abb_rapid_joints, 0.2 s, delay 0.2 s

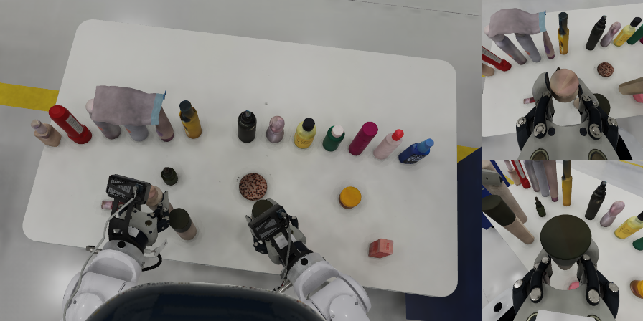R joints -91 -69 65 -113 -79 -8 24, 390 -40 138, 72 57 -40, 62 -78 0, 45. L joints 97 -71 -74 -126 81 13 -40, 409 168 178, 85 -17 -50, -19 -98 0, 43. Camera 207 -14 1067, 30 2 -95, 6 -100 0
T_ROB_R: MoveAbsJ [-90.5,-69.5,64.8,-112.6,-78.7,-8.1,23.6], vmax, fine, tool0;
T_ROB_R: g_MoveTo 45.4;
T_ROB_L: MoveAbsJ [96.6,-71.3,-73.9,-126.2,81.2,12.9,-40.0], vmax, fine, tool0;
T_ROB_L: g_MoveTo 43.2;

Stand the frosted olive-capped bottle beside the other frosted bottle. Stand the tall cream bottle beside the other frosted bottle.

T_ROB_R: MoveAbsJ [-85.8,-76.1,54.0,-105.4,-84.8,-9.0,22.7], vmax, fine, tool0;
T_ROB_R: g_MoveTo 0.0;
T_ROB_L: MoveAbsJ [105.7,-68.7,-76.3,-127.5,79.9,11.9,-32.8], vmax, fine, tool0;
T_ROB_L: g_MoveTo 0.0;
